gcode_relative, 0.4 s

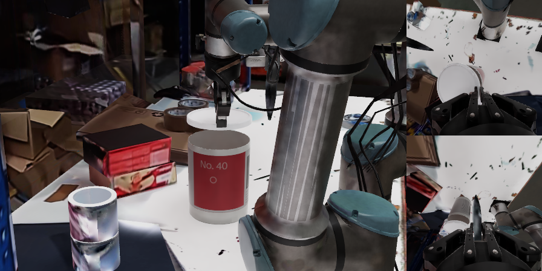R 256 -403 330, -8 64 -76, -99 -13 0, 25. L 320 -123 260, 7 -24 -97, -31 92 -25, 9. Camera 6 1125 670, 26 -91 -33, -96 -27 0

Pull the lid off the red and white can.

T1 G91 G1 X0.0 Y0.0 Z0.0 A0.0 B0.0 C0.0 S0.1
T2 G91 G1 X-12.7 Y51.1 Z2.8 A0.3 B0.2 C-2.6 S0.0
